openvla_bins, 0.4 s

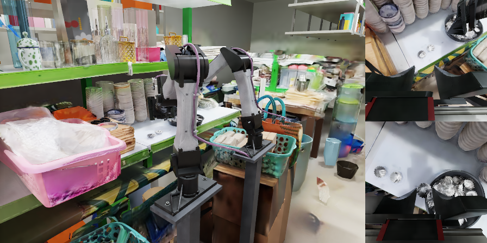R -57 -35 1326, -73 56 39, 23 -33 91, 45. L -110 -15 1094, -30 14 94, 94 -9 31, 56. Camera 434, 0 -96 -29

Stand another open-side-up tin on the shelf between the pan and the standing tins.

108 156 109 123 121 118 111 128 128 128 128 128 128 163
